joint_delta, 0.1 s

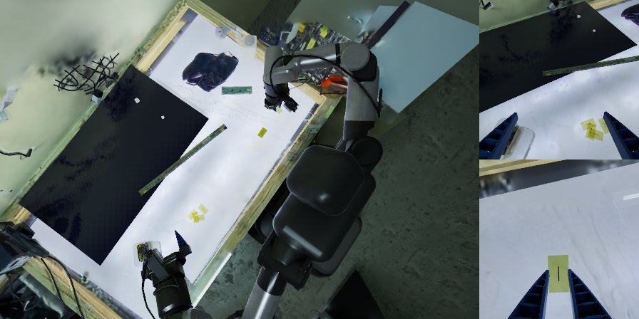R joints 78 -140 -77 -97 62 -81 -48, 314 -284 13, -29 5 -95, 17 99 0, 22. L joints 19 72 68 -115 -72 -82 -76, 335 406 249, 73 -32 -60, -41 -91 -1, 101. Camera 225 126 1114, 8 -11 -99, -81 -59 0

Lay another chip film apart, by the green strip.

R498503500497499498502495
